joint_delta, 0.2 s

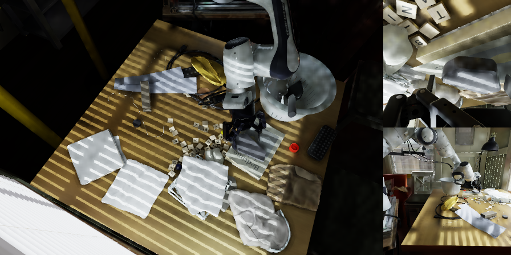R joints -4 55 12 -87 47 179 -69, 816 25 53, 60 17 -79, -34 94 -6, 88. Camera 1143 -170 834, -45 1 -89, 1 100 0

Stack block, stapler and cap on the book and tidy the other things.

R500497499495500499500500
